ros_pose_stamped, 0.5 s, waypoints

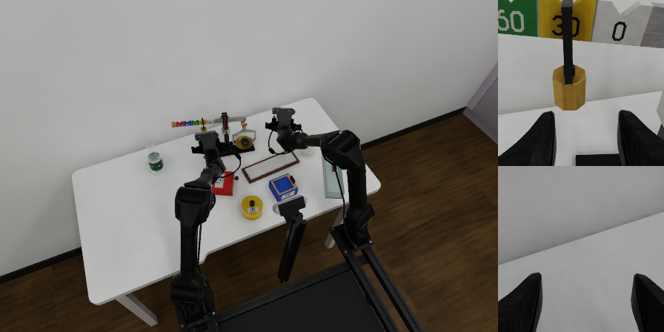R 517 -266 162, 84 -35 -42, -41 -91 -6, 50. L 549 47 160, 94 -18 -27, -19 -98 0, 35. Camera -316 243 1181, 53 -23 -81, -40 -92 0
right_pose: {position: {x: 0.5170, y: -0.2656, z: 0.1623}, orientation: {x: 0.821, y: -0.193, z: 0.530, w: 0.089}}
right_gripper: {position: 0.0501}
left_pose: {position: {x: 0.5492, y: 0.0470, z: 0.1602}, orientation: {x: 0.794, y: -0.075, z: 0.601, w: 0.059}}
left_gripper: {position: 0.0352}

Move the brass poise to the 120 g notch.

right_pose: {position: {x: 0.5170, y: -0.2657, z: 0.1623}, orientation: {x: 0.820, y: -0.194, z: 0.531, w: 0.089}}
right_gripper: {position: 0.0504}
left_pose: {position: {x: 0.5540, y: 0.0546, z: 0.1587}, orientation: {x: 0.791, y: -0.069, z: 0.606, w: 0.051}}
left_gripper: {position: 0.0361}
